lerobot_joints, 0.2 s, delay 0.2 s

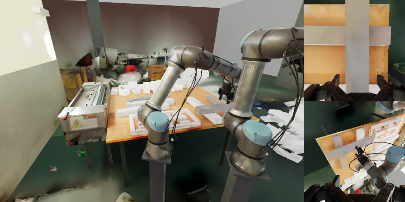R joints 16 -89 79 -44 -50 -98, 393 -494 432, 50 61 -61, -35 79 51, 88. L joints 39 -57 75 -107 -90 -167, 548 -227 130, 0 1 -100, -90 -44 0, 88. Camera -648 123 597, 90 21 -39, 22 -98 -1
{"right_j1.pos": 16.0, "right_j2.pos": -88.6, "right_j3.pos": 78.8, "right_j4.pos": -44.0, "right_j5.pos": -49.6, "right_j6.pos": -98.3, "right_grip.pos": 100, "left_j1.pos": 39.2, "left_j2.pos": -56.7, "left_j3.pos": 74.8, "left_j4.pos": -107.3, "left_j5.pos": -89.7, "left_j6.pos": -166.8, "left_grip.pos": 100}

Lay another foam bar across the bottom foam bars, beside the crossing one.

{"right_j1.pos": 16.0, "right_j2.pos": -88.6, "right_j3.pos": 78.8, "right_j4.pos": -44.0, "right_j5.pos": -49.6, "right_j6.pos": -98.3, "right_grip.pos": 100, "left_j1.pos": 39.2, "left_j2.pos": -57.0, "left_j3.pos": 74.8, "left_j4.pos": -107.3, "left_j5.pos": -89.7, "left_j6.pos": -166.8, "left_grip.pos": 100}
